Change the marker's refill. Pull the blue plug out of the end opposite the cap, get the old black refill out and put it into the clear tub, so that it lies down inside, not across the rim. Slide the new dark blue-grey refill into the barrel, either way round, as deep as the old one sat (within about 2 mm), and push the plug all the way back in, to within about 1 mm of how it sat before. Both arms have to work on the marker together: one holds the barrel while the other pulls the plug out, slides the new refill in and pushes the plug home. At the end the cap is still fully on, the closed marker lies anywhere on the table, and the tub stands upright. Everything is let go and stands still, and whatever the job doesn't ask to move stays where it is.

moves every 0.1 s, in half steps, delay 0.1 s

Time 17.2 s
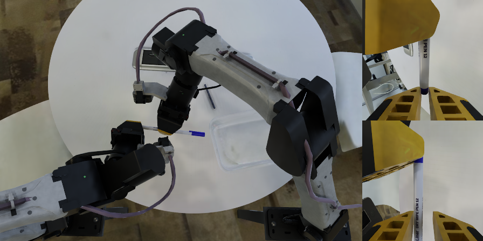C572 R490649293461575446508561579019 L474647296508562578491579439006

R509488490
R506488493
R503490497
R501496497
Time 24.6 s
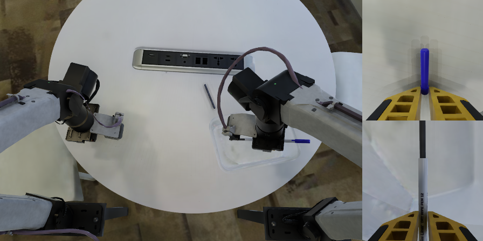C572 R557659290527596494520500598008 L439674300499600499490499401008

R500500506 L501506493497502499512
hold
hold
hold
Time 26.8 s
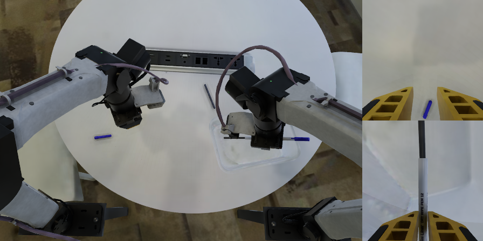C572 R557659291529596494520500598008 L468664308503600496541495409025

L574484528500434496500
L574486528500436496500
L578486526503436497500
L578486526503436497500
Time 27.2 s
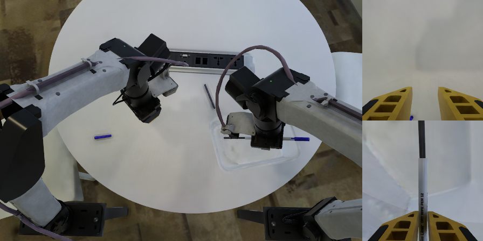C572 R557659291529596494520500598008 L479664312505600496566494425026

L575486525501436497500
L574486528500436496500
L574488528500436496500
L575488525501436497500
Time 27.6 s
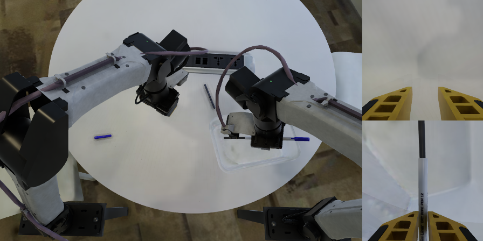C572 R557659291529596494520500598008 L489665315506600497585493447026

L577488524501436497500
L577488524503436497500
L575488525503436497500
L575488523501436497500
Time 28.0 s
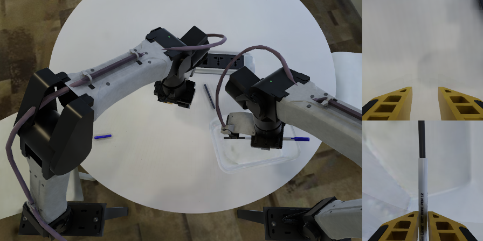C572 R557659291529596494520500598008 L500665319508600498596492474026

L575488523501436497500
L570490523501438497505
L562490520503444497505
L553488517503452497500
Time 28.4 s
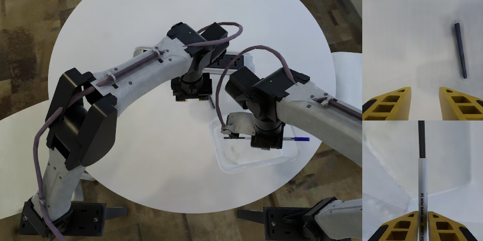C572 R557659291529596494520500598008 L511665322509600499600491502030

L535488512504468498500
L532488510504472500500
L530490509504476500500
L532490509504478500500
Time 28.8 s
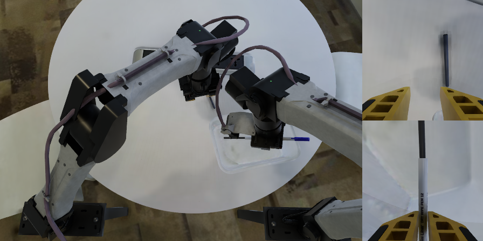C572 R557659291529596494520500598008 L516665324510600500598491519031

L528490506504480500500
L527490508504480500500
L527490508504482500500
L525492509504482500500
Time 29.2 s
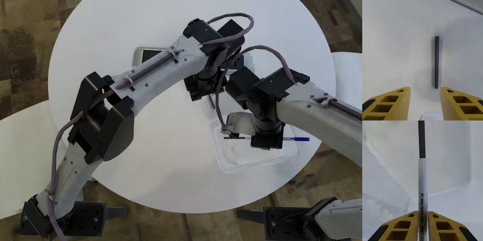C572 R557659291529596494520500598008 L519665325510600500596491527031

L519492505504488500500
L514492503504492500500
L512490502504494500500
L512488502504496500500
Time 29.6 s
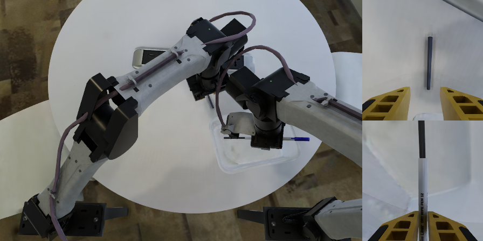C572 R557659291529596494520500598008 L520666325510600500594490532031

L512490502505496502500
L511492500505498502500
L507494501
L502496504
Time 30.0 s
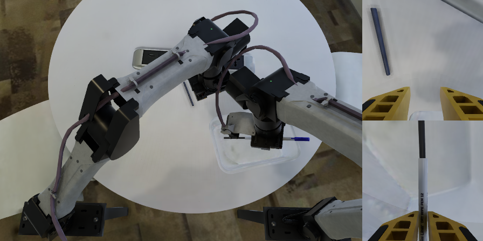C572 R557659291529596494520500598008 L522665325510599501594490533031

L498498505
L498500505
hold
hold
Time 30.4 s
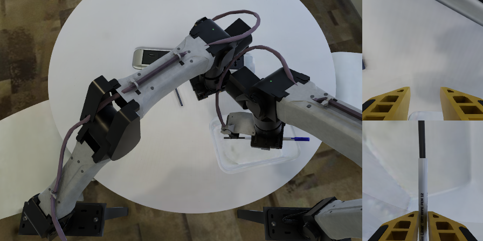C572 R557659291529596494520500598008 L522664326509600503594490534031

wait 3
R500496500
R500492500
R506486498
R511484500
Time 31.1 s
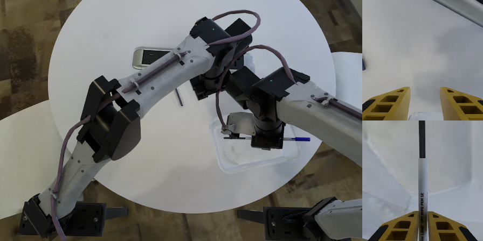C572 R558658290530595493520501598008 L522664326509600503594491534031

R521478498
R530472499
R536466498505498502494 L470506500499500503500
R539466495505496502494 L440512501496500506500
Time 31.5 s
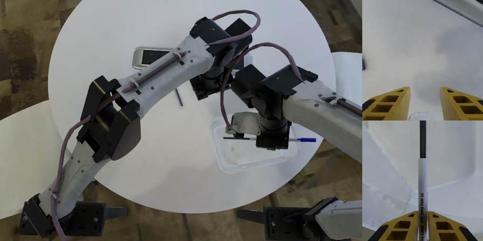C572 R560656290530595492521502598008 L522665326509600503594491534031

R541470494 L413514499496502510500
R543472493 L405490511500502506500
R534482493 L404470520504502505500
R521490493 L413468519506504504500
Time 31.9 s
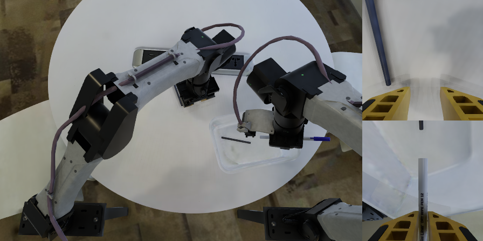C572 R565651289528596493522501598008 L510673323501600496594501534031

R515496494 L434474514505506502500
R505492485501498508494 L458482509504506500500
R497486477505498517494 L476486505506504498500
R492486475507498532494 L485486506507502497500
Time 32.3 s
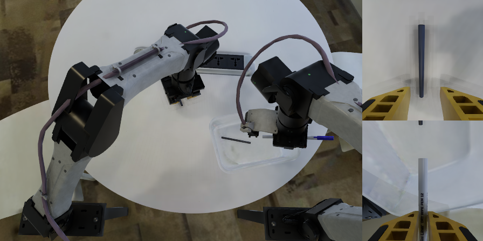C572 R566649289527596495521499598008 L502673325498600496594503533031

R490494471506498541494 L487486505506502498500
R489500472505496548494 L487488505505500496500
R483502475503494549494 L487494505505500496500
R483504479500492537494 L486494503
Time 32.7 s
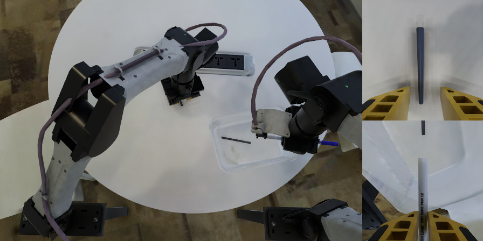C572 R566647287508600501523497597008 L502675325498600497595503532031

R481506480501492534494 L486496502
R482508482501494534494 L486502502
R483504481504494535494 L483506501
R479502481505494543494 L482506499
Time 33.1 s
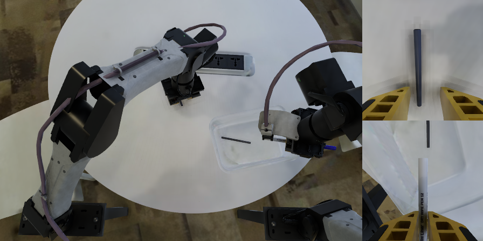C572 R565646286492600503523499597008 L502675325500600498595501532031

R476500479507494549494 L482506499
R477502481504492537494 L481506497
R479504485504490524494 L481506497
R482506488500492515494 L481506497
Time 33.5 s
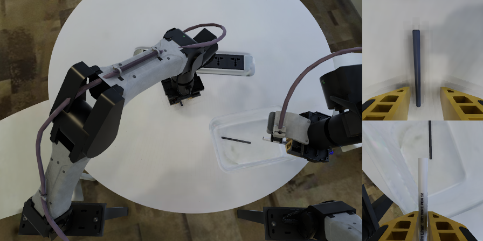C572 R563645284475597506523500597008 L502675326500600499595501532031

R489508489500496511494 L481506497
R492508490501498508494 L482506499
R494508492500498506494 L482504499
R495506493 L486504497
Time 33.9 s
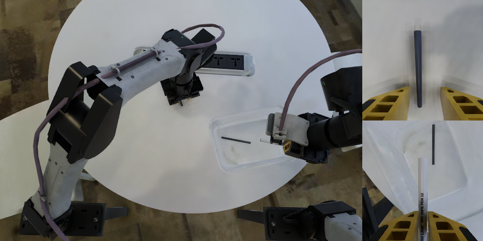C572 R562645283471595506521501598008 L502675326501600499595499532031

R497504497 L490504497
L493504499
L496504500
L496504500
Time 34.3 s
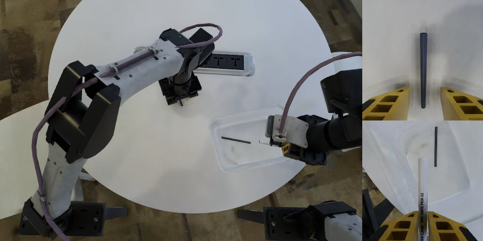C572 R561646283469595505520501598008 L501675326501600499595500532031

L497504499
L497504499
L497504499
L498504501
L498504501
L498504501
L498504501
L498504501
L495504504
L494504507
L494504507
L494504507
L494504507
L494504507
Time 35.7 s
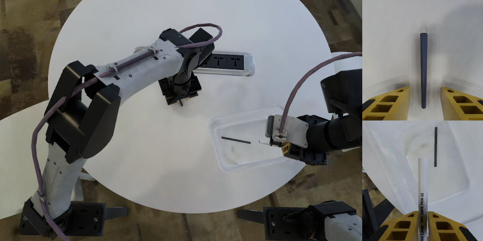C572 R561646283469595505520501598008 L500675326501600499595500532031

L494504507
L494504507
L494504507
L494504507
L494504507
L496504506
L496504506
L496504506
L496504506
L496504506501500502469
L496504506501500502469
L497504503500500500491
hold
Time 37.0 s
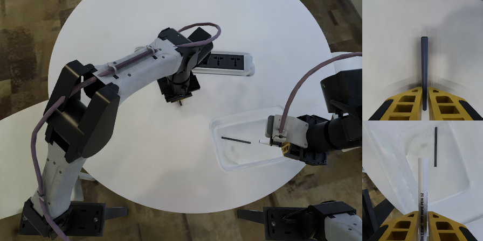C572 R561646283469595505520501598008 L500675326500600499595500532004

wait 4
L499480498
L499458498
L491432495503506503497
L499408498513514499497
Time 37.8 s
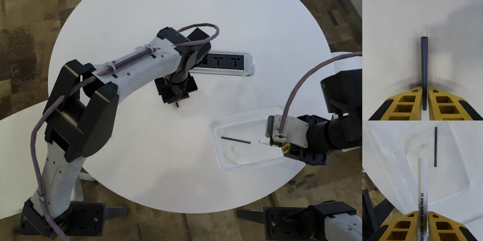C572 R561646283469595505520501598008 L496675324496600495594506532004

L505400502524528496497
L505392502533538497497
L498396494537544500497
L494408490536548503497
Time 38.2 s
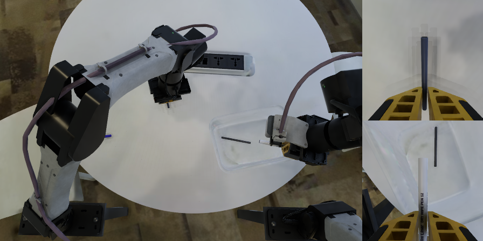C572 R562646283469595505520501598008 L490670323488599499597512523004

L491424482535552505497
L488430481534552508497
L485432480534552508497
L486432482535552507497
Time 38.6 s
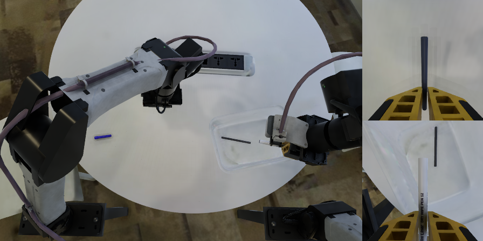C572 R562646283469595505520501598008 L484666319483597514598517501004

L486434482534552508497
L484434483534552510497
L486438482534552510497
L483438481532552510497
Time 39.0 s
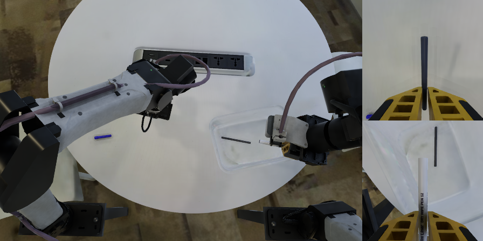C572 R562646283469595505520501598008 L478664316480593530594527480004

R469500504492498501494 L489440485530548509497
R441500509484498502494 L495442487528542506497
R417498515478498505494 L500446489526540505497
R437486521487504505494 L508448492520530501497
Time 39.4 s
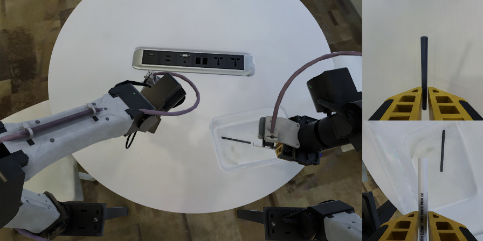C572 R557648282470595498517507598008 L472663312480588544586537464004

R432480524488506507494 L508450492522528500497
R419480523484504509494 L508452492523530497497
R401484523480502508494 L501450487523534499497
R425486518484504509494 L510450492519526499497
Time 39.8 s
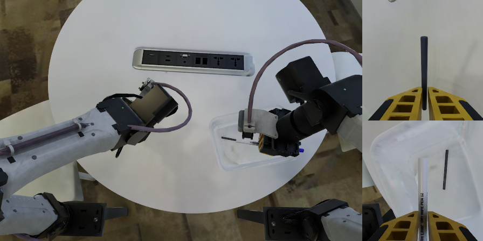C572 R547648285470595489516516597008 L468662310482584551578544456004

R425484518485504511494 L510452492519528499497
R415482520483504511494 L510456492521530498497
R398482520477500512494 L503454486522534500497
R422486510480502510494 L511454491519528499497
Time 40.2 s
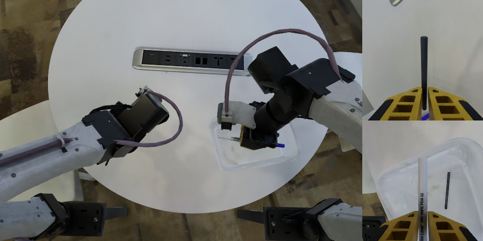C572 R536648288469593482516524596008 L465661308485580558570550449004

R421486509480502510494 L510456492519528499497
R415484509478500509494 L507458491522530500497
R398484514474500511494 L503456486522534502497
R422488506480500508494 L511456491519528499497
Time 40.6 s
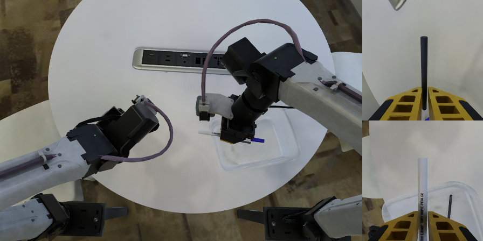C572 R524648290467590472515534593008 L462660306489576564561556444004

R422488504480500508494 L509458490519528499497
R415486505478500509494 L506462489519530499497
R398490510474498511494 L502460484520534502497
R396494506471500510494 L500458485523540503497
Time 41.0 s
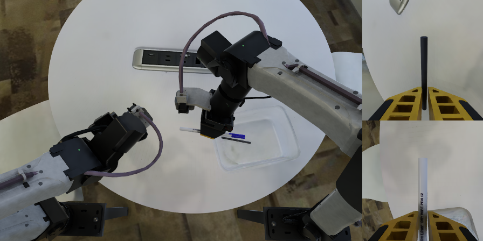C572 R513648292466587464513543589008 L458658304494572569552562441004

R401494506472500511494 L499460483524540505497
R416492502476500510494 L502462484521538504497
R430492498480500510494 L510464477515530500497
R440492497484500509494 L518464471511522495497
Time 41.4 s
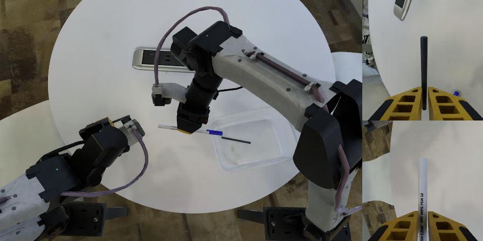C572 R501649294465581453512553584008 L455657301501565576538570439004

R448494495486500508494 L520466470510516492497
R457496496487500505494 L522466476509510490497
R467496494489500505494 L526468485508506488497
R476494495492500506494 L532468493509504485497
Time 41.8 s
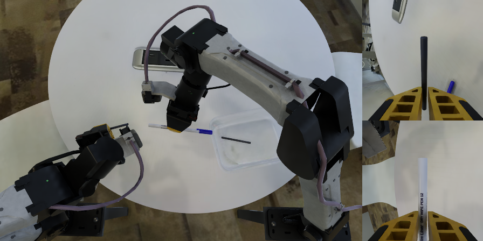C572 R495649294464579450512557581008 L454656297503565576530572437004

R480494493493500505494 L538468497508502482497
R482494492493500505494 L540466498508502482497
R482494492493500505494 L543464500507502480497
R482494492493498505494 L544458501509500479497
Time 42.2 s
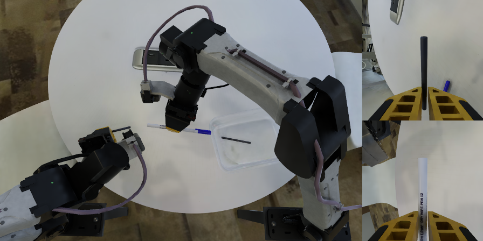C572 R494649294463578449511558581008 L455657295503565576528572437004

R485496495495498504494 L543454504510500477497
R490498497 L540450507510500477497
R495498498 L538448508510502477497
L538448508510504477497
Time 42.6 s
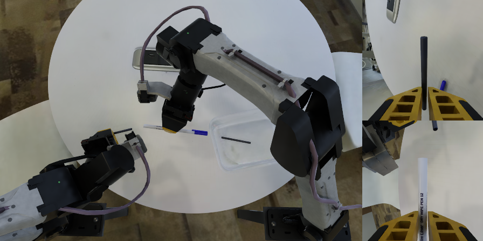C572 R492648294462576447510560579008 L456658295501565576528573437004

L538450508510504477497
L537450506510504477497
L532458504509502479497
L520474502505502485497
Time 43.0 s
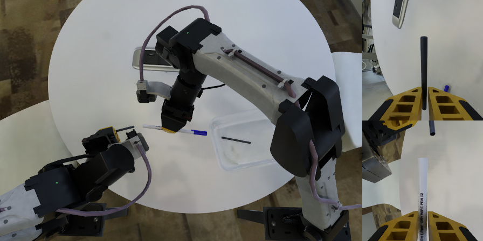C572 R492648294462576447510560579008 L459654295505563577531573439004

L510488503501500493497
L504494500
L504498500
hold
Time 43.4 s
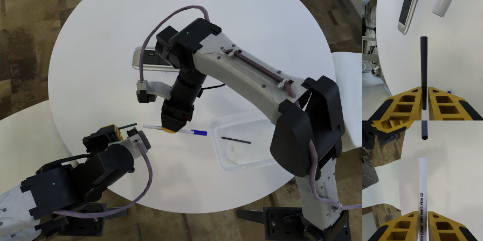C572 R492648294462576447510560579008 L461652296508561579534572440004

hold
hold
L507502497
L511502495
L513500495
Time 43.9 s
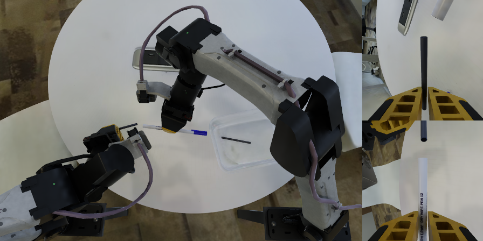C572 R492648294462576447510560579008 L461652295509561578534572440004

L511502495
L504500498
L496502500
L492500501
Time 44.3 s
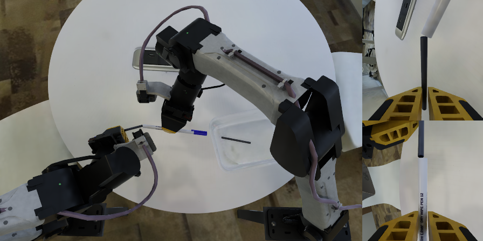C572 R492648294462576447510560579008 L464652295510562578534571439004

L492502501
L492502501
L492502501
L494500500
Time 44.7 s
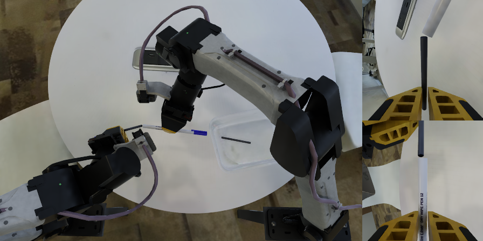C572 R492648294462576447510560579008 L464652295510562578535571439004

L496500502
hold
hold
hold
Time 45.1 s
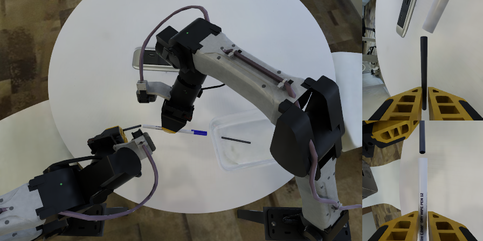C572 R492648294462576447510560579008 L463652295508562578534572440004

hold
L502500499
L506500500
L508500499
L508500499
L508498499
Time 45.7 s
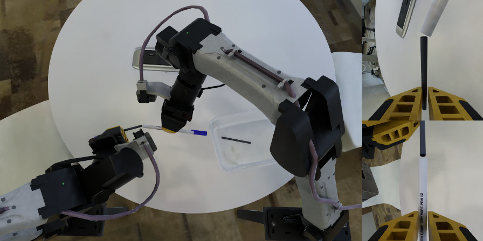C572 R492648294462576447510560579008 L464652295508562578534572439004

L508498499
L506500500
hold
hold
